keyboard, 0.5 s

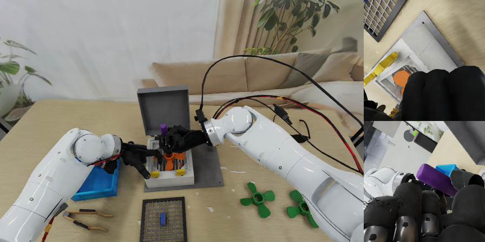R -83 525 418, -65 38 66, 72 2 70, 18, tips -9 -118 221, -9 -153 193, -1 -115 125, 6 -114 112, 16 -123 108. L -154 636 344, 53 62 -57, 30 49 82, 78, tips -42 95 208, -20 194 203, 0 121 121, 2 119 99, 18 123 95. Camera 721, -4 74 68, 100 5 0

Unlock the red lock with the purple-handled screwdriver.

R> a1 f7 x18 L> a7 f5 w9 z2
